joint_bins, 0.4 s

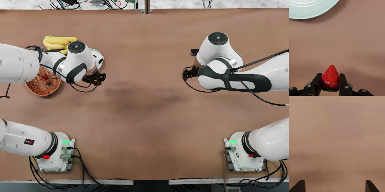R joints 26 -10 13 -148 4 140 37, 334 -250 152, 0 -1 -100, 1 -100 1, 89. L joints -13 0 -20 -153 2 152 -44, 353 306 79, 1 2 -100, 16 -99 -1, 30. Camera -81 16 1024, 35 1 -94, 0 -100 -1

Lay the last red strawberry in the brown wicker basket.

128 128 128 128 128 128 128 255 140 123 144 122 124 128 151 1
